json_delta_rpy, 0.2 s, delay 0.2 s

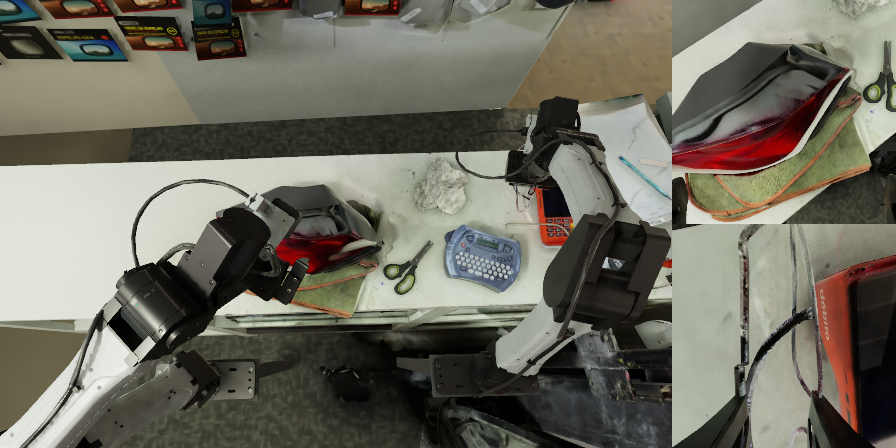R 405 -402 75, 21 -20 -96, -22 -96 15, 31. L 207 102 282, 49 -34 -80, -57 -82 -1, 98. Camera 45 4 890, 31 1 -95, -2 -100 -1

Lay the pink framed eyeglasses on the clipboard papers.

{"right": {"position": {"x": 0.8, "y": 0.2, "z": 1.3}, "grip": 0.21}}
